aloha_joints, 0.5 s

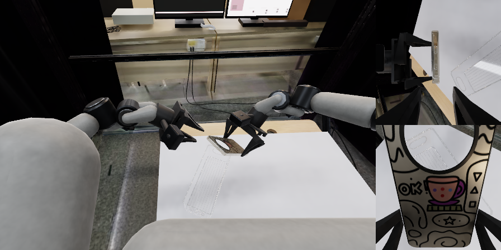R joints -48 47 -60 -86 11 -18 -77, 439 -95 187, -37 52 -77, 82 57 -1, 79. L joints -12 58 -21 -123 -13 -44 -55, 409 33 276, -3 -83 -56, -36 54 -76, 35. Torso joints 520. Base. Camera 64 59 665, 70 0 -72, 0 -100 0
[-0.212, 1.005, -0.369, -2.148, -0.231, -0.768, -0.952, 0.39, -0.839, 0.823, -1.043, -1.508, 0.190, -0.307, -1.340, 0.88, 0.520, 0.000, 0.000, 0.000]

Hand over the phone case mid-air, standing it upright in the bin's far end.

[-0.209, 0.998, -0.369, -2.143, -0.231, -0.765, -0.951, 0.34, -0.839, 0.823, -1.043, -1.511, 0.192, -0.307, -1.336, 0.80, 0.520, 0.000, 0.000, 0.000]
